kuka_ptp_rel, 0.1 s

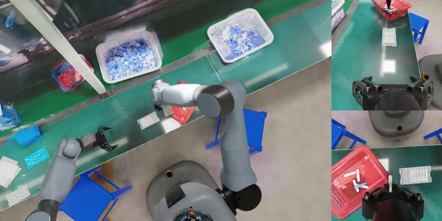R joints -115 -76 47 94 10 28 -26, 473 -188 90, 0 0 -100, 21 98 0, 8. L joints -33 -47 96 -77 -53 0 49, 499 123 50, -5 -57 -82, -100 9 0, 103. Camera 229 -44 1303, 19 -12 -98, -55 -84 0

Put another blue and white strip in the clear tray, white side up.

R: PTP_REL {A1 -0.72, A2 0.95, A3 1.92, A4 -0.32, A5 -2.31, A6 0.87, A7 -1.54}
R: GRIP(2.1)
